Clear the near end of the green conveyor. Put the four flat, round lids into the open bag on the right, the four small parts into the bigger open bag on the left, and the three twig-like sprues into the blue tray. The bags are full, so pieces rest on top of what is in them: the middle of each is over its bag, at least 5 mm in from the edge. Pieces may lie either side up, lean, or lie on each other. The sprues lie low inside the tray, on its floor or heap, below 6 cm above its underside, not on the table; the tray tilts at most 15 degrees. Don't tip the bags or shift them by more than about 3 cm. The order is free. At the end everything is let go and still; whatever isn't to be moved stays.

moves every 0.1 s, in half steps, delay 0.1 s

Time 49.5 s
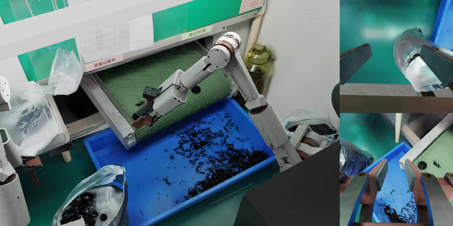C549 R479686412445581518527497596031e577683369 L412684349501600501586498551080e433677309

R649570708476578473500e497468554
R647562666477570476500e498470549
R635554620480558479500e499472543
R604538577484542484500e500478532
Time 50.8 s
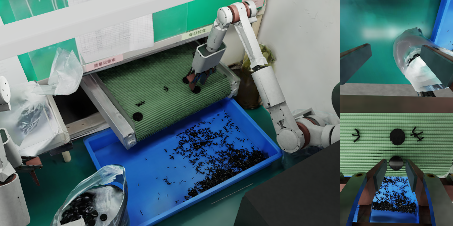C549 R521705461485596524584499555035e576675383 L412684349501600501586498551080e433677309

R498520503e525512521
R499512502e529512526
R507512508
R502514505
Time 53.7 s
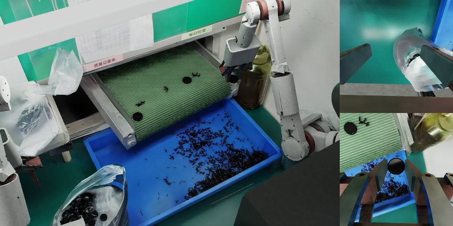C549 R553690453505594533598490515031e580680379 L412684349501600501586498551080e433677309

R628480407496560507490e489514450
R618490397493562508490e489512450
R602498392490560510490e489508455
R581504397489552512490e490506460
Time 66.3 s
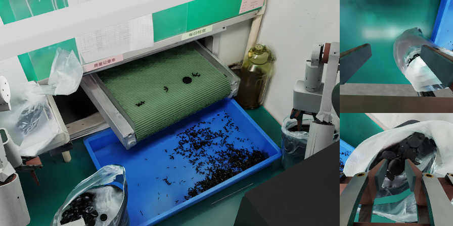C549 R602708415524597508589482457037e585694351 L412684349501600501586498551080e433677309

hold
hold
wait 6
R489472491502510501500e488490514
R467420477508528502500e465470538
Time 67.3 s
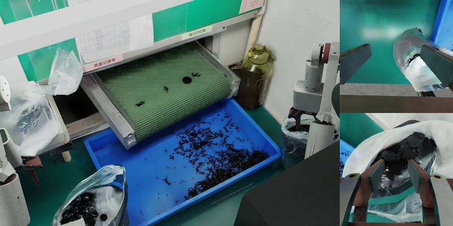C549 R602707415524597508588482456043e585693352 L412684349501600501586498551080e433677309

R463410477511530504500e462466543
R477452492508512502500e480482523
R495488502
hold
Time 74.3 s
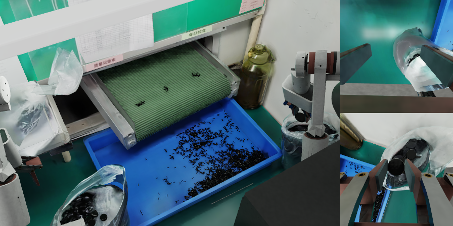C549 R594692415534588532572498431031e585694347 L412684349501600501586498551080e433677309

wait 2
R533530503494500494490e513510482
R597586504484504484490e540526449
R614598498482506483490e546526443
R564552492490504490490e525514468
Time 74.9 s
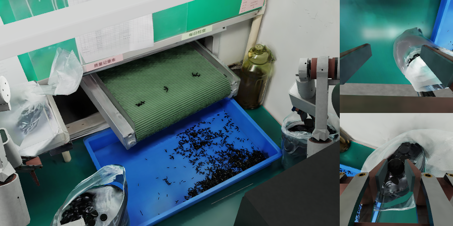C549 R606702416540588526570489430031e588697342 L412684349501600501586498551080e433677309

R515512497
hold
hold
hold
R500500500500500500514
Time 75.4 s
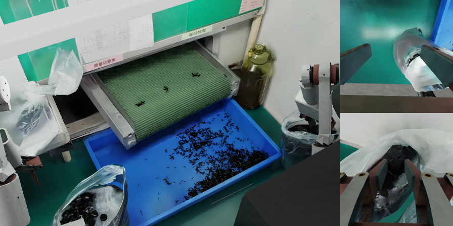C549 R611706415543587523569485429031e591698338 L412684349501600501586498551080e433677309

R500500500500500500512
R500500500500500500509
hold
hold
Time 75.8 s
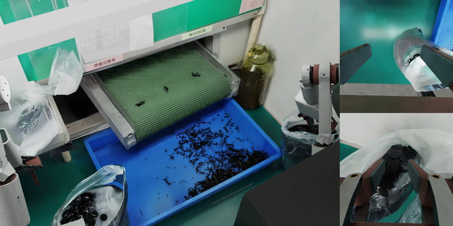C549 R611706415543587523569485429041e591698339 L412684349501600501586498551080e433677309

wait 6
R469474498503498506500e485492519
R412424494507496516500e460476551
R400412494512496516500e455470560
R449450501509496508500e477484533
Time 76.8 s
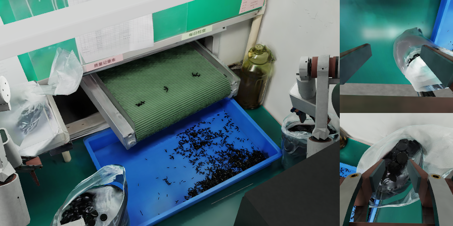C549 R600697414537589526571491430041e587696344 L412684349501600501586498551080e433677309

R490488501
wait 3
R494500506500498500500e497498505
R476498526501490498500e494494515
R451496550500478496500e490492526
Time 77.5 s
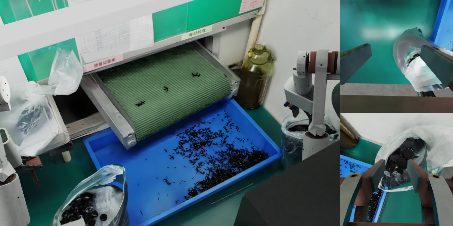C549 R595694415534589529573494432041e584694348 L412684349501600501586498551080e433677309

R426494573501468494500e487486536
R403494590504460493500e485482547
R380496598504454493500e484478553
R363498600501450494500e480472560
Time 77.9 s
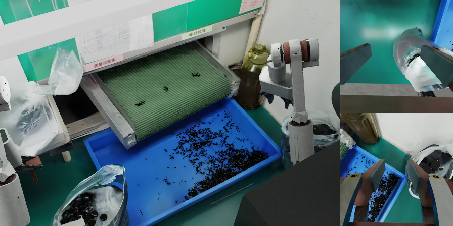C549 R578693431529587539588492453041e582691356 L412684349501600501586498551080e433677309

R350502595498446495500e480466564
R343508586497446496500e481464567
R340514575497448498500e481460567
R346518562493450501500e480456564
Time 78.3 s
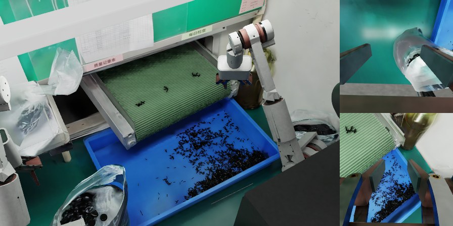C549 R545695451514587547599489491041e578684368 L412684349501600501586498551080e433677309

R353522548490454501500e481452563
R366524534489460503500e484452557
R383522524490466506500e487454552
R400518515489472508500e490456547
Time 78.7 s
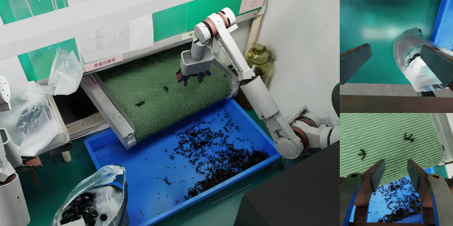C549 R517700459499590543597491521041e574676380 L412684349501600501586498551080e433677309

R420516508488476505500e491460541
R438512504491482504500e491464532
R457508503493488505500e494476522
R477504501496494503500e497486514
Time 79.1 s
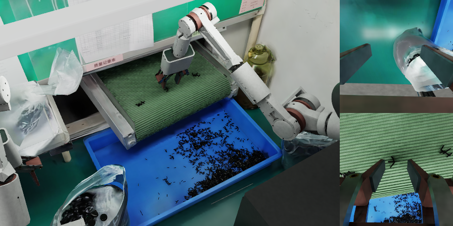C549 R498704461487593534592499540041e572668388 L412684349501600501586498551080e433677309

R493502501e499494506
hold
hold
hold
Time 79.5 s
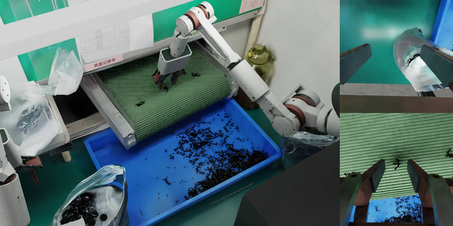C549 R496704461485593533591499542041e572666389 L412684349501600501586498551080e433677309

hold
R499508502500504500487
R497516505500508500487
R497520505498504499490
R497518505
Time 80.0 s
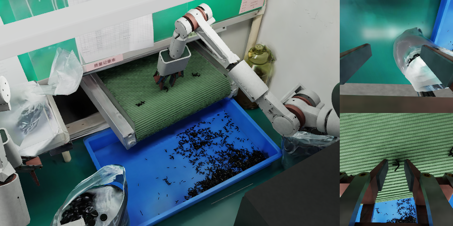C549 R496706462486593533592500539029e572666390 L412684349501600501586498551080e433677309

R499510502e511502513
R501510503e513504514
R501514510
R499514506
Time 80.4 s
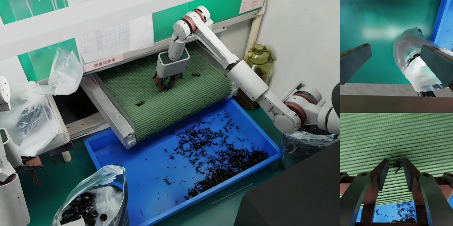C549 R495708462486594532592500540028e573666391 L412684349501600501586498551080e433677309

R499506502500500500483
R500502500500500500483
R500502500500500500488
hold
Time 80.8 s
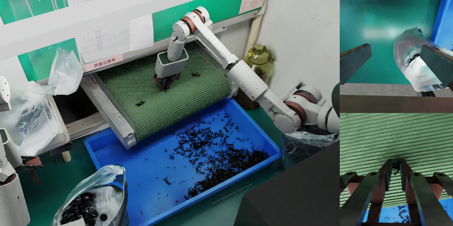C549 R494709463485593533592501539015e573666392 L412684349501600501586498551080e433677309

hold
hold
R504490497500500500507
R504480493
R505476491
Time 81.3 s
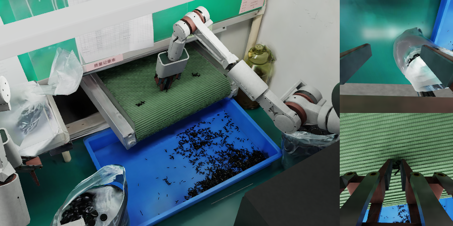C549 R495708463486593533592500539015e574666392 L412684349501600501586498551080e433677309

R503472490
R502476492e507496513
R499488497e508498514
R503498504
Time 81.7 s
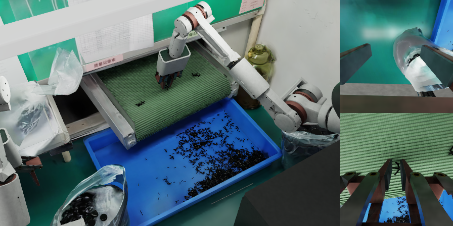C549 R495704461486594532592500540015e574666392 L412684349501600501586498551080e433677309

hold
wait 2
R469506421496488500500e486516464
R419510268487464499500e465540400
R413506231484456500500e461542382
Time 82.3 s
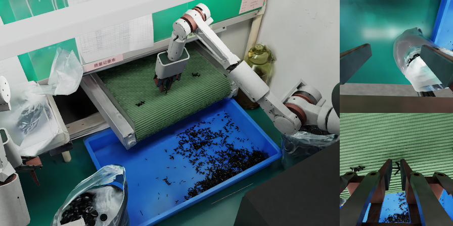C549 R492704448484594530589500545015e573667389 L412684349501600501586498551080e433677309

R455500355492476502500e480522434
R492500470
hold
hold
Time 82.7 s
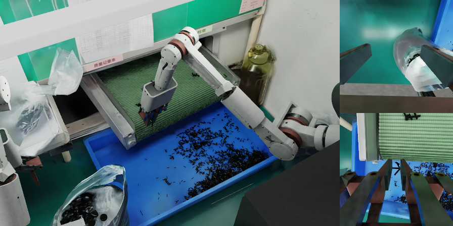C549 R483705421480596521581504558015e569673375 L412684349501600501586498551080e433677309

hold
R507560467494494494500e511524481
R532686387482480483500e542574439
R562772312471468474500e567606402
R548672371480480482500e544564435
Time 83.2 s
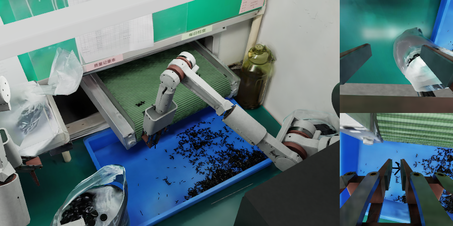C549 R487729407485598512575503566015e573680369 L412684349501600501586498551080e433677309

R535600414487490490500e528536458
R516548456495494497500e516520477
R510522478
hold
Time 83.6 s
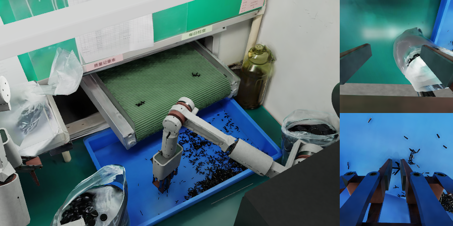C549 R494750390492600502570504572015e580689359 L412684349501600501586498551080e433677309

hold
hold
hold
R500500500500500500528
R500500500500500500528
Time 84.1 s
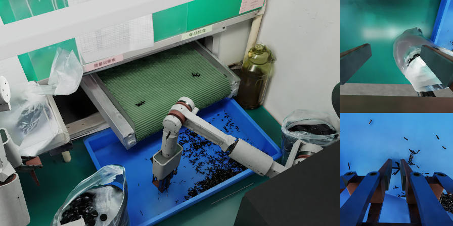C549 R493750390492600502570504572018e580689359 L412684349501600501586498551080e433677309

R500500500500500500520
R502502501500500500505
hold
hold
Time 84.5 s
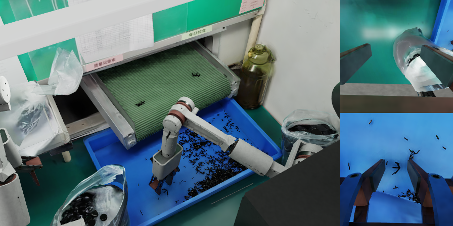C549 R493750390492600502570504572041e580689359 L412684349501600501586498551080e433677309

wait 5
R484452541504500505500e483480522
R453340628515498513500e454438566
R436252678525498521500e435402594
R460334608516500516500e460434558
R478396559510500510500e478458531
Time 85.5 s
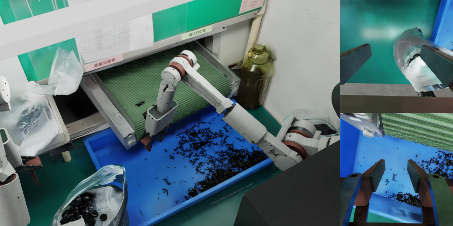C549 R486722412484598512569503573041e572678371 L412684349501600501586498551080e433677309

R491448527504500505500e488478516
R493476512
hold
hold
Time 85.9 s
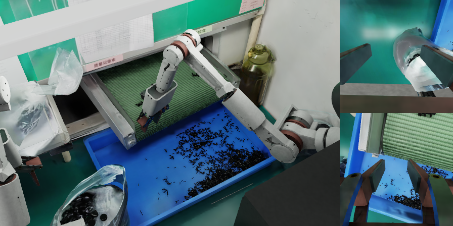C549 R483708420479596517569503573041e569672376 L412684349501600501586498551080e433677309

hold
R489496535503500502500e495486513
R469486609509496505500e483454539
R457474653512494507500e476428555
R467474619510496506500e481436546
R486484549e491470520
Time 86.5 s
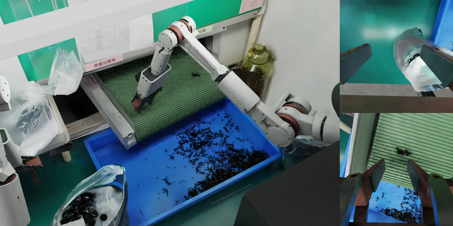C549 R477705441475594522566500575041e566665382 L412684349501600501586498551080e433677309

R497494510
hold
hold
hold
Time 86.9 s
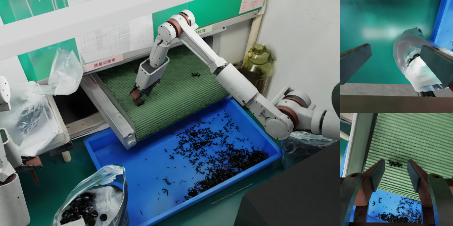C549 R476704445474594523566499575041e565661384 L412684349501600501586498551080e433677309

R499510502498508499500
R498518503500516500500
R496520503500510500500
R495518502e508502514
R497510501e511502518
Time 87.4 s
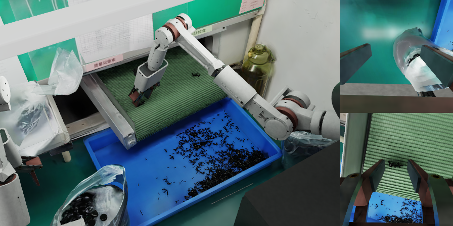C549 R475707445476594524571500571041e565661383 L412684349501600501586498551080e433677309

R502510508
R499512506
R497514505
R497508501500500500483
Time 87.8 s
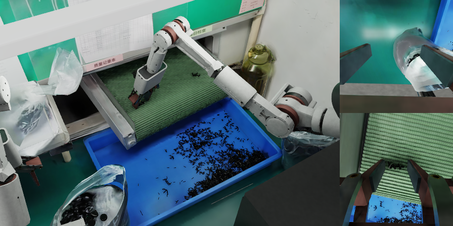C549 R475710446476594524570499571041e566661385 L412684349501600501586498551080e433677309

R500502500500500500483
R500500500500500500487
hold
hold
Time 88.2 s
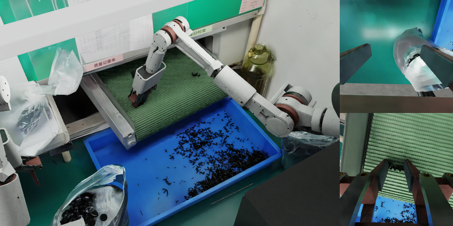C549 R474709445475594524570500571029e566661385 L412684349501600501586498551080e433677309

hold
R505492498500502500506
R506482497
R507476495e507500516
R506472494e510498519
R507478499
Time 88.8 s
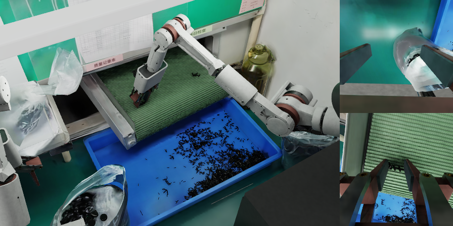C549 R475707444476594524571500571029e567662386 L412684349501600501586498551080e433677309

R503488499
hold
hold
hold
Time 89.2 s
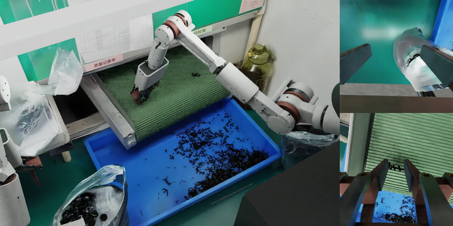C549 R476705444476594524571500571029e567662387 L412684349501600501586498551080e433677309

R506504469497496498500e500512488
R520512399488490493500e503538458
R533516349482486492500e502556435
R529510372485488494500e505546443
R514504443494494499500e504522472
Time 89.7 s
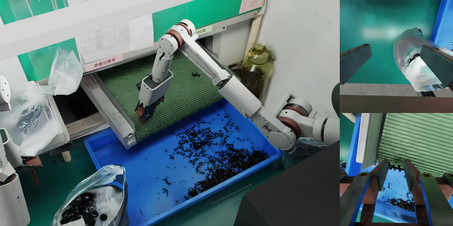C549 R481706423479597514566503575029e568668380 L412684349501600501586498551080e433677309

R501500489
hold
hold
hold
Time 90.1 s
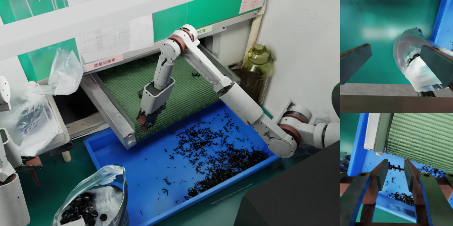C549 R482706419479597512565504576029e569672376 L412684349501600501586498551080e433677309

R520560477496496491500e512522484
R570684416483488472500e537570447
R618766355471482458500e557598415
R582668399481490473500e539560444
R553598431488494484500e526536462
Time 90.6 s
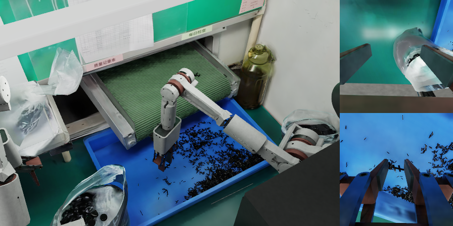C549 R497741401498600499558502581029e575682367 L412684349501600501586498551080e433677309

R527548465495496493500e514518480
R514522483
hold
hold
